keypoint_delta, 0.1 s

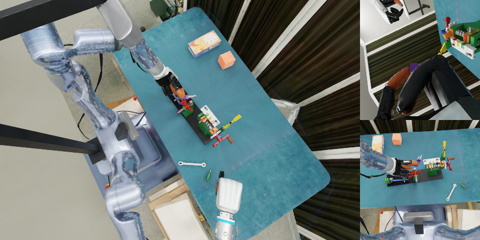R 157 749 -66, -42 82 39, 21 -33 92, 15, tips -34 96 110, -57 110 137, -43 77 79, -57 76 66, -73 78 56. L 13 704 273, 79 16 -59, 13 90 41, 31, tips 14 93 121, 35 125 142, 30 83 80, 44 81 69, 59 84 56. Camera 1051, 0 97 24, 100 0 0

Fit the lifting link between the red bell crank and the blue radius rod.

R500500500499502495501498504t500500500i500500500 L500500492495473488504528513t500500500
